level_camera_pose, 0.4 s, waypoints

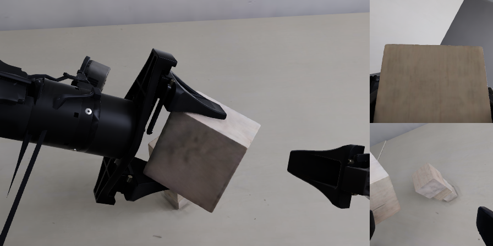R 151 419 251, -66 51 55, 73 60 33, 100. L 9 403 265, 86 50 11, 40 -79 46, 78. Camera 686, 0 81 59, 100 0 0
R538605313434551555573560533100 L502601316586550511540421546078

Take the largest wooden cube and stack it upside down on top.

R545612316446556563582551526099 L501602319578561513559421514037
